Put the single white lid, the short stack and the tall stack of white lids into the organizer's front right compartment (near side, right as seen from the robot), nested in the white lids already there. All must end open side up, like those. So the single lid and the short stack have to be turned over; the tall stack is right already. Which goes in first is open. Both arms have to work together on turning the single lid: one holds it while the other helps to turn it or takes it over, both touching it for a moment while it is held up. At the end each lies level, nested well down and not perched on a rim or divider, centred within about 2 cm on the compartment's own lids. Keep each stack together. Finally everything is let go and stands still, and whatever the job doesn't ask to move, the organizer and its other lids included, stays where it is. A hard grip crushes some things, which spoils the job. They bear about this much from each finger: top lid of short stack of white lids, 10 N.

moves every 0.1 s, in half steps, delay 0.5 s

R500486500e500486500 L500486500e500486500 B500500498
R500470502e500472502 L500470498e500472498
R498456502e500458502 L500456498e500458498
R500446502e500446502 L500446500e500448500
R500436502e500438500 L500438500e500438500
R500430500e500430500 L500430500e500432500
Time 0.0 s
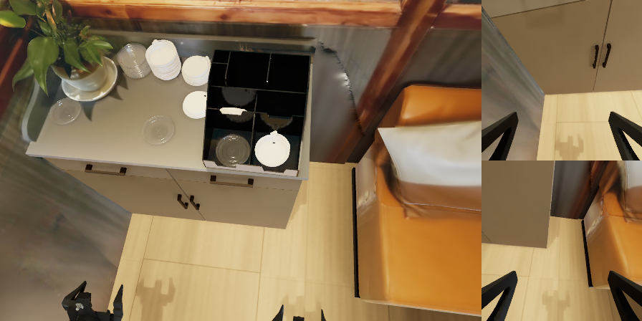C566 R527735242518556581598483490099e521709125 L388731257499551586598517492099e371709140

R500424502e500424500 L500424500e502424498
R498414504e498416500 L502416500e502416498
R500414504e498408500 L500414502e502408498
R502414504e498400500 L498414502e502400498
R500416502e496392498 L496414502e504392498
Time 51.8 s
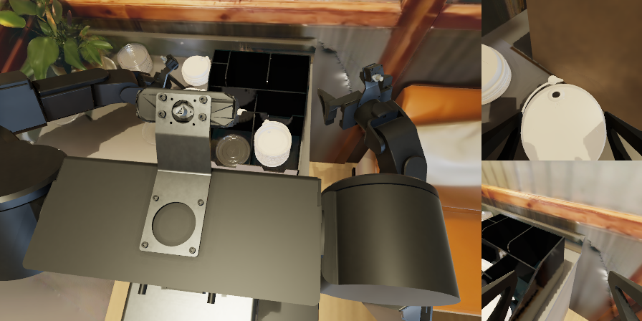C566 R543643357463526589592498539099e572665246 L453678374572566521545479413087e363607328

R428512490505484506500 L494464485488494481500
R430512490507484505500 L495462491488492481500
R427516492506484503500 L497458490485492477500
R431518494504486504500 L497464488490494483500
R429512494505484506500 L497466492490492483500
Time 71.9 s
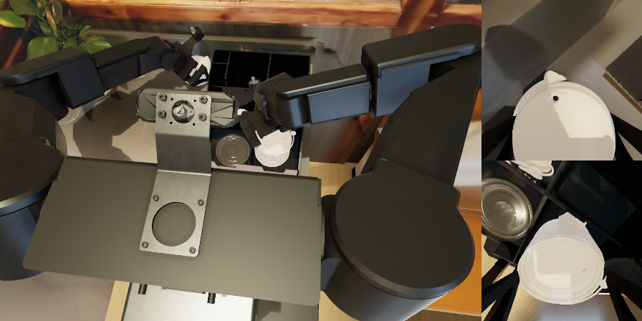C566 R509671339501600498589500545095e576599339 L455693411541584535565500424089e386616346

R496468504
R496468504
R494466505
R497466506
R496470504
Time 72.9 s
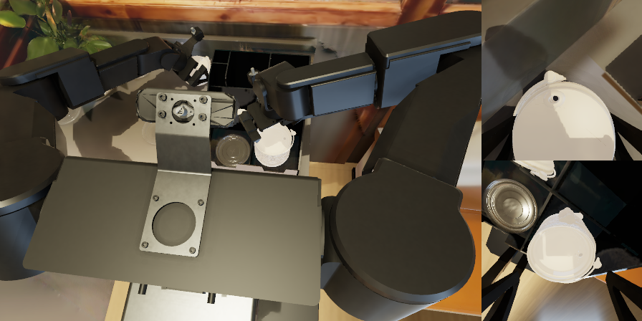C566 R509663339501600498589500545095e576593340 L455693411541584535565500424089e386616346

R498486504
R498492500
R498494500
R500496500
hold
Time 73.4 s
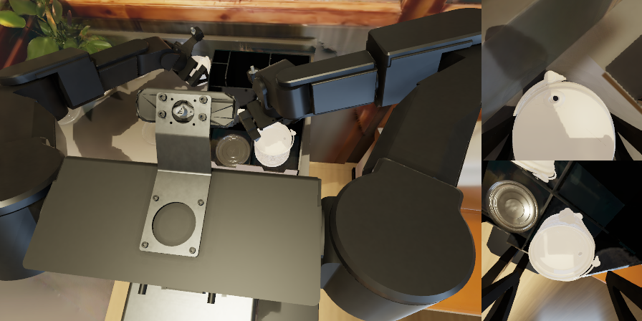C566 R509662339501600499589500546095e576592340 L455693411541584535565500424089e386616346

hold
hold
R490496503507496505505 L496484496
R483494506515492512505 L493468495
R477492507522488520500 L493454491
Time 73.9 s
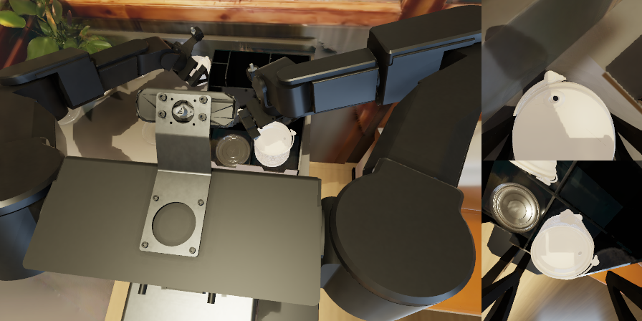C566 R508660339500600500589500546095e577592340 L455693411541584535565500424089e386616345

R474494503525486521500 L499446492501502494500
R476500499525488521500 L506438483498502486500
R471504493523486524500 L506434479496500482500
R475504493523486522500 L504438463491498475500
R477504495523486522500 L505440451486498469500
R475506493523484522500 L503444441486498469500
R481514492520488518500 L501452437486498469500e452504451
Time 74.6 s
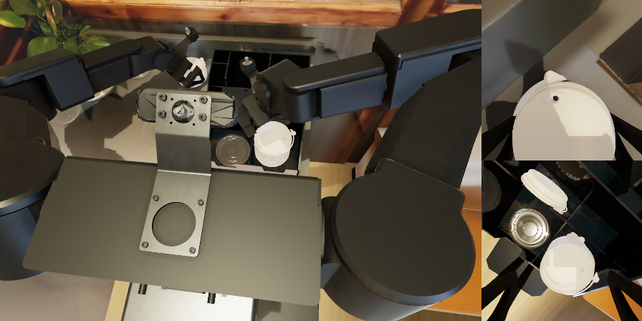C566 R502657344485597519584502554098e579593338 L452688407541585533565498424089e381614343

R481514492520488518500 L505448437486500467500e456504451
R477512493520486520500e519548474 L505446441484498468500
R481516492520488518500e521550469 L504446447486498469500
R482516498520490520500 L505446451486498467500
R480512504522488520500 L507452453484498470500
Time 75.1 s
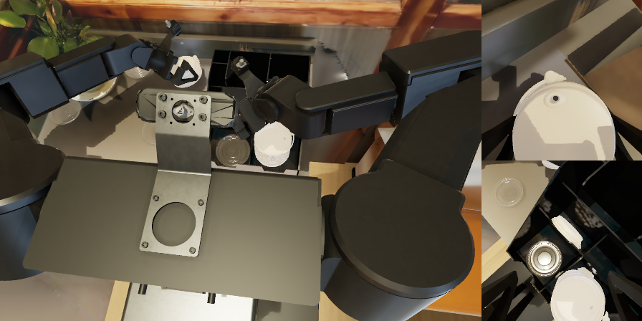C566 R493653347460582541575503566098e583599335 L450676395558577525565475428089e369610335

R487520508522490516500 L505454457486498469500
R487524508520492516500 L510452461486498469500
R481522506520490518500 L510456465484498470500
R483524508522490516500 L513456468486498469500
R485526510522492516500e500542482 L513460472484496470500
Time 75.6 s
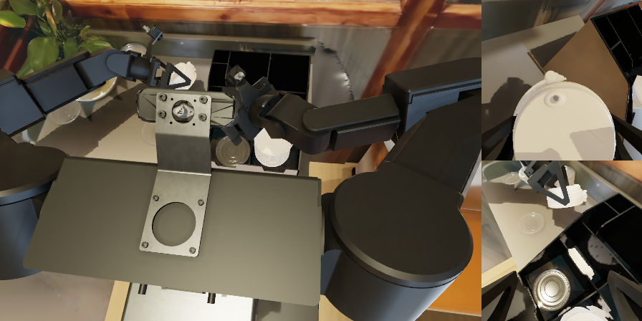C566 R484649347437558552564500577098e586607330 L451665381577561516556447436089e360610324

R481526510522490516500e494542485 L513458472484496470500
R477520513522492518500 L513458472486498469500
R472506523526492519500 L513456472484498470500e493518477
R464506518522488518500 L511462477485498472500e495522476
R475514513513494509500 L510470483492498479500
